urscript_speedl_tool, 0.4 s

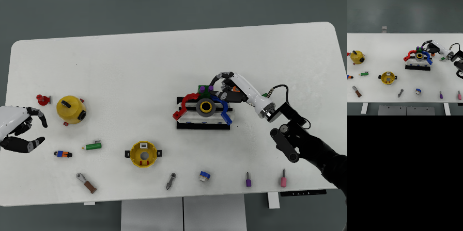R 106 832 343, -100 1 2, 2 -1 100, 13, tips -41 131 185, -46 166 205, -49 122 151, -69 128 142, -89 134 133. L -320 740 190, 65 76 -1, 11 -9 99, 23, tips 37 99 198, 41 158 210, 44 111 155, 65 115 148, 87 119 142. Camera 959, 0 95 30, 100 0 0

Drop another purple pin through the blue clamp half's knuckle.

speedl(in_tool([0.000, 0.002, 0.000, -0.01, 0.00, -0.01]), a=5) # right
rq_move(176) # right
set_thumb([-0.001, -0.008, 0.003]) # right
set_index([0.001, 0.011, 0.001]) # right
set_middle([0.000, 0.000, 0.000]) # right
set_ring([0.000, 0.000, 0.000]) # right
set_little([0.000, 0.000, 0.000]) # right
speedl(in_tool([0.000, 0.000, 0.000, 0.00, 0.00, 0.00]), a=5) # left
rq_move(193) # left
set_thumb([0.000, 0.000, 0.000]) # left
set_index([0.000, 0.000, 0.000]) # left
set_middle([0.000, 0.000, 0.000]) # left
set_ring([0.000, 0.000, 0.000]) # left
set_little([0.000, 0.000, 0.000]) # left
